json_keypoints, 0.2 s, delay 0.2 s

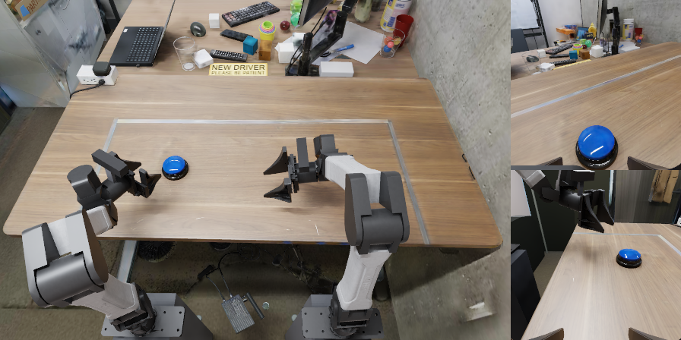R 352 -65 99, 0 98 -18, 100 0 2, 73. L 385 288 110, 85 -48 -19, -50 -86 -5, 74. Camera -122 -33 868, 56 1 -83, 1 -100 0
{"right": {"points": [351.7, -182.7, 120.3, 304.9, -64.9, 97.7, 398.1, -64.4, 99.5]}, "left": {"points": [282.5, 345.7, 133.3, 361.5, 247.2, 108.0, 408.4, 328.1, 112.9]}}

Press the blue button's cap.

{"done": true}
